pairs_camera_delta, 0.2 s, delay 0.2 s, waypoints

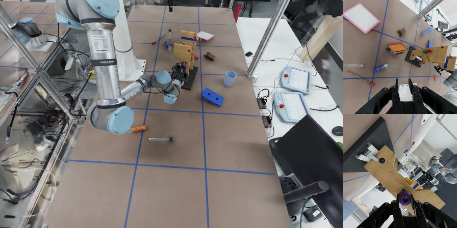R 81 -329 1219, 30 -78 55, -68 -58 -45, 34. L -4 -817 1387, 6 88 47, 12 46 -88, 33. Camera 1008, 0 -58 -82

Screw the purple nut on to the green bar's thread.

R: position x=+2 y=-3 z=+3 rotation rx=+0.1 ry=+0.0 rz=+0.0 grip=-34 | L: position x=+0 y=+0 z=+0 rotation rx=+0.0 ry=+0.2 rz=+0.1 grip=-1
